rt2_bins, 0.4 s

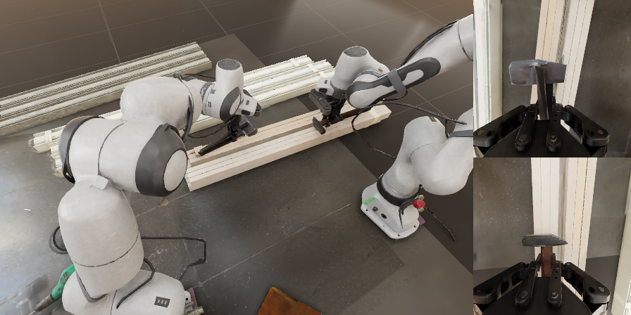R 376 -419 125, 1 -1 -100, 100 -4 1, 27. L 447 0 160, 1 -3 -100, -99 -10 -1, 27. Camera -158 260 979, 51 -23 -83, -42 -91 0

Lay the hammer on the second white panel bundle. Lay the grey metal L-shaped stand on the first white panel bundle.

0 128 128 121 128 128 128 255 135 90 124 127 127 111 255
